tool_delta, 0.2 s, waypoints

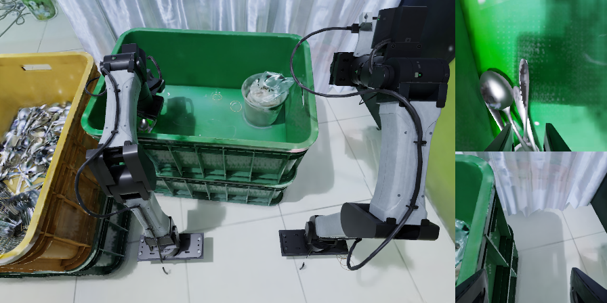R 273 419 459, 4 62 78, 100 0 -5, 59. L -261 623 476, -11 98 17, 97 14 -21, 23. Camera 941, -2 87 48, 100 2 0

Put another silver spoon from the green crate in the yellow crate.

R500500500500500500501 L492496507501495501499
